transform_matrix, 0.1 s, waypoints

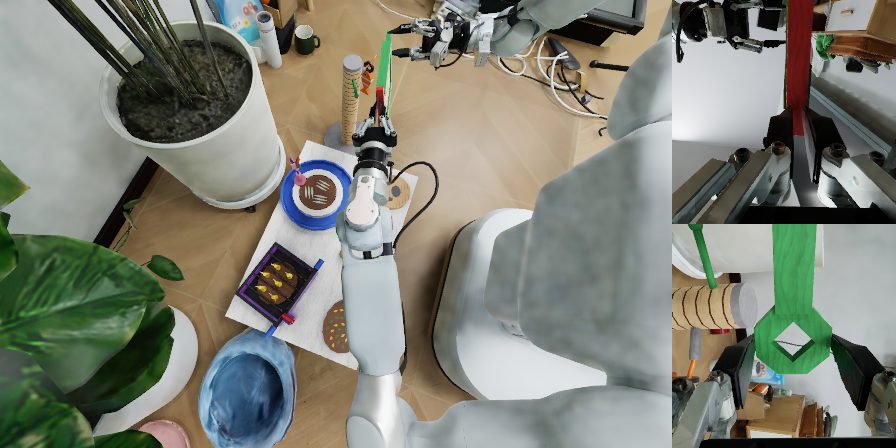R 441 -507 484, 96 20 -20, 22 -6 97, 54. L 409 -247 560, 18 -98 -9, 96 20 -21, 8. Camera 357 189 1068, 10 -27 -96, -94 -33 0
right matrix: -0.187 0.220 0.957 0.441 0.977 -0.061 0.205 -0.507 0.103 0.974 -0.203 0.484; gripper: 0.054
left matrix: -0.222 0.958 0.180 0.409 0.046 0.195 -0.980 -0.247 -0.974 -0.209 -0.088 0.560; gripper: 0.008

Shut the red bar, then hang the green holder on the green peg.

right matrix: -0.187 0.220 0.958 0.441 0.977 -0.061 0.205 -0.508 0.103 0.974 -0.203 0.484; gripper: 0.013
left matrix: -0.207 0.961 0.182 0.405 0.046 0.195 -0.980 -0.222 -0.977 -0.194 -0.085 0.562; gripper: 0.007
